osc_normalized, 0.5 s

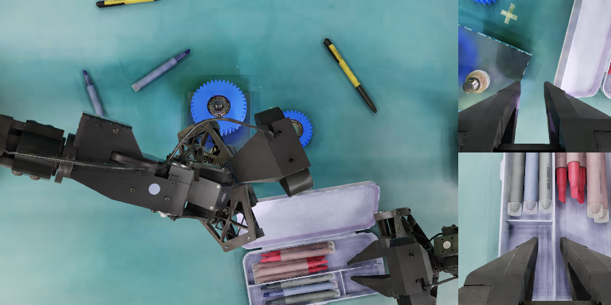R -173 -204 16, -13 67 -73, 98 19 -1, 16. L -60 -24 127, 16 -36 -92, -93 -38 -1, 17. Camera -160 5 804, 21 -2 -98, 0 -100 2

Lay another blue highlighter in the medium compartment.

[-0.001, -0.001, 0.000, 0.000, 0.000, 0.000, 0.50, 0.388, 0.231, 0.006, 0.000, 0.003, 0.096, 0.49]
